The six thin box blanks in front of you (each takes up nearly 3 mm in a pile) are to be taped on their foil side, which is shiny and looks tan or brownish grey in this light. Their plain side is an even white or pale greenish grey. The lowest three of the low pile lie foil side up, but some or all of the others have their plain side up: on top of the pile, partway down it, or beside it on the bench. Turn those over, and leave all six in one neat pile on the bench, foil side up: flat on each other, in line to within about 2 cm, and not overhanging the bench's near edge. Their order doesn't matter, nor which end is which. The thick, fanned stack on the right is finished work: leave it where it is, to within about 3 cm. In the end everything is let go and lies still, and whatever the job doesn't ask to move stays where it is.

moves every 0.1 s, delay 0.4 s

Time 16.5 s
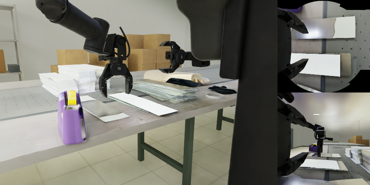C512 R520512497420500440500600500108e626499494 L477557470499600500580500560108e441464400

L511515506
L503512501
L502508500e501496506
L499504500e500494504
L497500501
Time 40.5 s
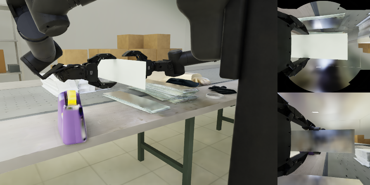C512 R477523467420499441499600500107e606497502 L478524481581501559501400500101e443477383

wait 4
R499501499
R498501498
R495501496
R493502495
R494501495
R496500496
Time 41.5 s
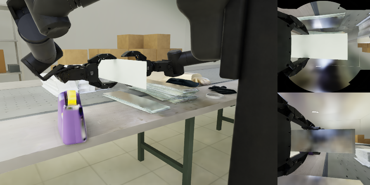C512 R476523467420500441500600500107e606497502 L478524481580500560500400500101e444478383

R498500498
hold
hold
hold
R500500500500500500482
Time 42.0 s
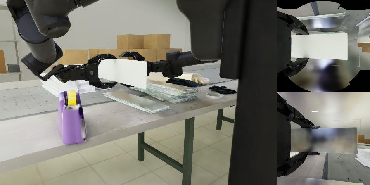C512 R474524465420500441500600500107e604498502 L478524481580500560500400500101e444478383

R500500500500500500482
R500500500500500500485
R500500500500500500490
R500500500500500500490
R500500500500500500490
L500500500500501500514
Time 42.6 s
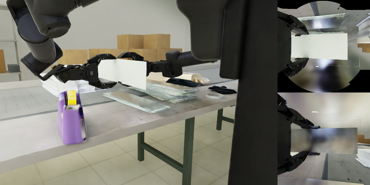C512 R473524465420500441500600500100e604498501 L478524481580500560500400500101e444478383

L500500500500501500508
R503500502 L497500498500500500507
R505500504501500498490 L493501495
R511500509505500493490 L485502488498500502500
R515498512508500490490 L480503484497500503500
R519500518513500484490 L473502481494500507500
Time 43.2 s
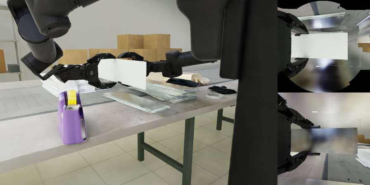C512 R473524465420500441500600500100e604498502 L478523481581500559500400499105e444478383

R522505519517500480490 L471503478492500510500
R523510520521499476490 L467501477491500513500
R523518519523499472490 L469502477489500515500
R519524515524499470490e482490510 L472501480489500516500
R517528512524498470490e469497505 L475500483489500516500
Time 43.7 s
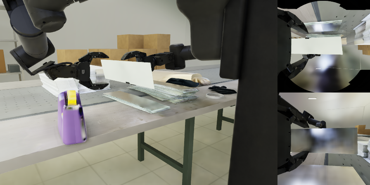C512 R481527471422526443522596515100e609493506 L470524474580508559506400505108e442474380

R510531505523498470490 L482500488488500516500
R505533503523498471490 L488498492489500515500
R501534498520498474490 L494498495491501513500
R499534498518499476490 L497500497492501511500
R498530498514499481490 L500501498494500508500
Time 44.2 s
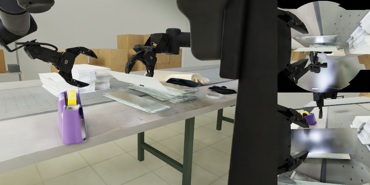C512 R492542481454583467566556550101e603486511 L456525464574540554532409524108e439464374

R498526497510499486490e459490491 L499501498496500505500
R499518500506500492490e475486499 L498502498498500503500
R499511502504499496490 L499502498
R500504502 L499502498
R500502499 L498502498e499495501
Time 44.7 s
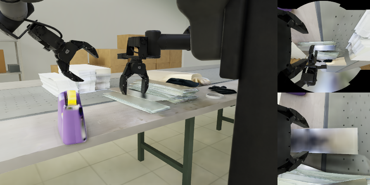C512 R494559481494600496579507561101e578487507 L454525463564561547549420536108e438459372

L499502499
L499501499
hold
hold
hold
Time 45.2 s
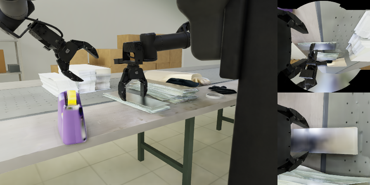C512 R494563482500600500579500562101e572484506 L454525463563562547550422537108e438458372

hold
hold
R500500500500500500514
R500500500500500500508
R500496500500500501506
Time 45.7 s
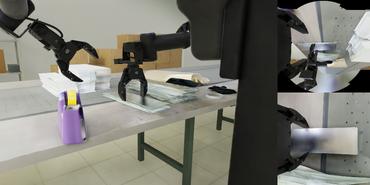C512 R494563481500600500579500562101e572484506 L454525463563563546550422537108e438457372

R500491500e497481511
R502481503498500502500e502475517
R504473509499500503500
R508468511496500506500
R512466509494500509500
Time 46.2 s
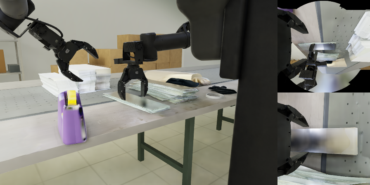C512 R494563481500600499579501562107e573483507 L454525463563562546550422537108e438457372

R513467513493501511500e540477523
R514469511493500510500e539477519
R512477513496500507500
R507484508497500505500
R504492503498500503500
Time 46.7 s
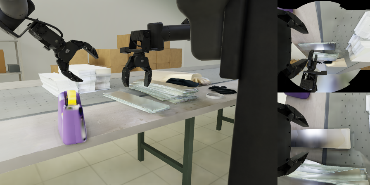C512 R497549483489599492578513561107e581474515 L454525463563562546550422537108e438457372

R501497501
hold
hold
hold
hold
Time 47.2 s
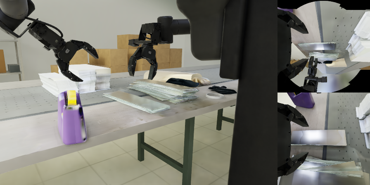C512 R501541487480597485576525560107e593468520 L454525463563562546550422537108e438457372

hold
hold
hold
hold
hold
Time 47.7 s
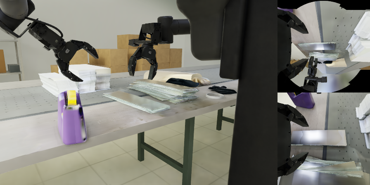C512 R501541487480597485576525560107e593468520 L454525463563562546550422537108e438457372

hold
hold
hold
hold
hold
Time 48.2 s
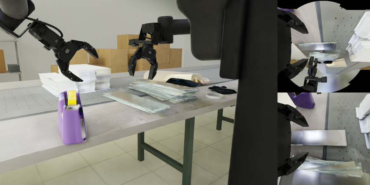C512 R501541487480597485576525560107e594468520 L454525463563562546550422537108e438457372

done
